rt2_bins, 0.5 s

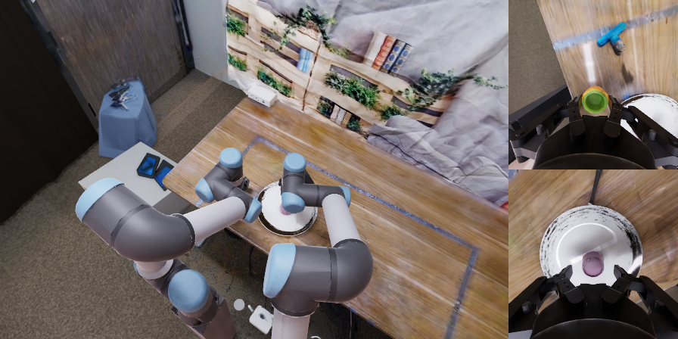R 511 183 62, 0 0 -100, -54 -84 0, 85. L 391 364 90, 0 0 -100, 96 -28 0, 52. Camera -93 -58 1262, 46 31 -83, 56 -83 0

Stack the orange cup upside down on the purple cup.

0 128 128 128 128 128 128 1 142 121 129 115 110 129 218
